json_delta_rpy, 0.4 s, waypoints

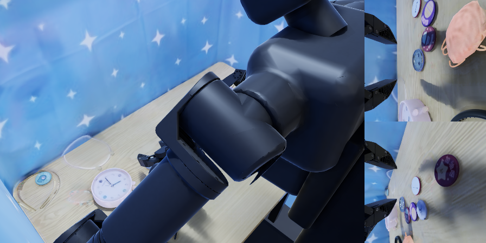R 342 -47 69, 41 67 -62, -85 52 0, 66. L 347 104 68, 78 -5 -62, 7 100 1, 76. Camera -144 467 831, 49 -50 -72, -71 -71 1

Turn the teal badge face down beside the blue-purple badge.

{"right": {"position": {"x": -1.4, "y": -4.2, "z": 6.0}, "rotation": {"roll": 0.0, "pitch": -0.3, "yaw": -0.3}, "grip": 0.62}, "left": {"position": {"x": -2.8, "y": 0.0, "z": 6.0}, "rotation": {"roll": -0.2, "pitch": 0.1, "yaw": -0.5}}}
